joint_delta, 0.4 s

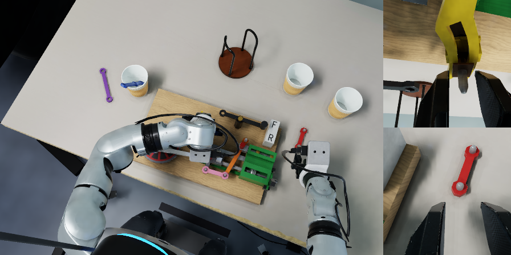R joints -65 -67 79 24 84 16 8, 399 -211 49, 69 28 -67, 38 -92 1, 28. L joints -70 25 -55 14 57 -19 -86, 360 60 79, 44 17 -88, -34 94 1, 22. Camera 61 -52 944, 30 14 -94, 43 -90 0

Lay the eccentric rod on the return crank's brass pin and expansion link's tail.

R500500500500500500500499 L474574468352425636436516
